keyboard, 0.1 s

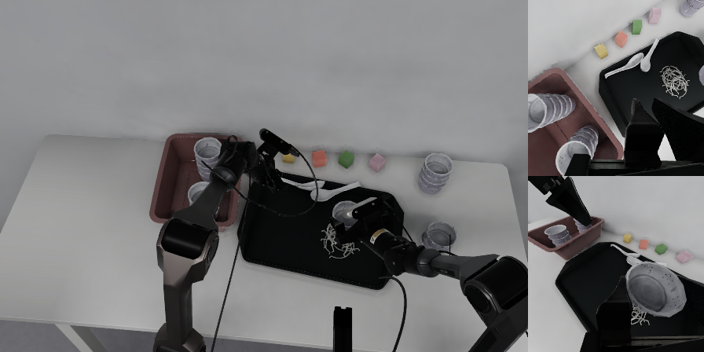R 203 1102 670, -40 49 78, 89 -1 46, 76. L 18 1063 753, 34 88 33, 72 -2 -70, 26. Camera 1237, 0 81 58, 100 0 0

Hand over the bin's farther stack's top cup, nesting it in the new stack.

R> d14 s2 e2 x11 L> a12 w7 q3
